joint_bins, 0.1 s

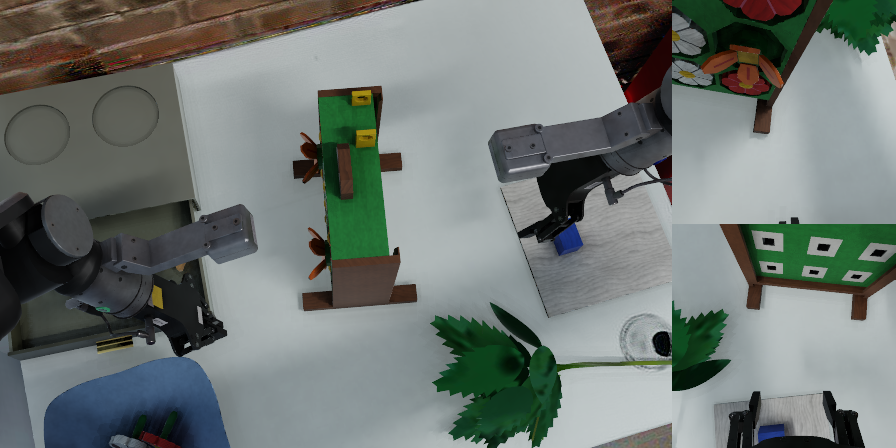R joints 71 76 -89 -98 28 17 60, 378 -263 118, 5 43 -90, 99 -10 0, 60. L joints -87 40 123 -88 -52 19 -50, 350 98 48, -25 -42 -87, -97 8 24, 3. Camera 157 14 980, 28 -8 -96, -28 -96 0

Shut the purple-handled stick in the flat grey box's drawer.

130 129 126 125 115 135 132 198 128 127 128 133 130 125 128 12
